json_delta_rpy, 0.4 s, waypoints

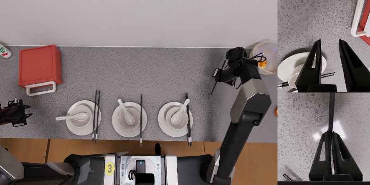R 456 -412 64, 15 -8 -99, -46 -89 0, 5. L 268 505 140, 31 6 -95, 93 19 32, 29. Camera 151 11 843, 28 0 -96, 1 -100 1

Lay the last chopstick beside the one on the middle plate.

{"right": {"position": {"x": -21.0, "y": 49.8, "z": 51.1}, "rotation": {"roll": -0.6, "pitch": 0.2, "yaw": 20.8}, "grip": 0.00}, "left": {"grip": 0.32}}
